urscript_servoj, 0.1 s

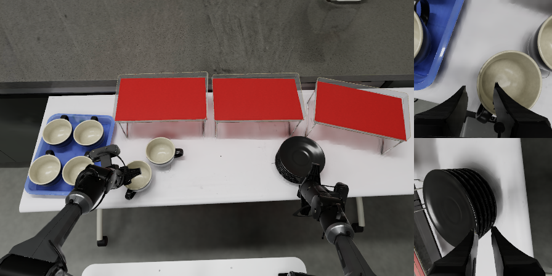R joints -10 73 -31 -1 15 94, 293 -349 99, 59 -12 -80, -77 18 -60, 17. L joints -12 89 -50 7 37 -33, 324 235 97, 35 2 -93, 25 -97 7, 31. Camera 1 0 936, 48 -5 -88, -4 -100 3
servoj([-0.1805, 1.2730, -0.5409, -0.0141, 0.2658, 1.6462]) # right
rq_move(211) # right
servoj([-0.2159, 1.5531, -0.8799, 0.1309, 0.6467, -0.5763]) # left
rq_move(175) # left

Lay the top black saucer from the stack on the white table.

servoj([-0.1836, 1.2586, -0.5653, -0.0266, 0.2749, 1.6279]) # right
rq_move(212) # right
servoj([-0.2243, 1.5232, -0.8992, 0.1413, 0.7029, -0.5880]) # left
rq_move(178) # left
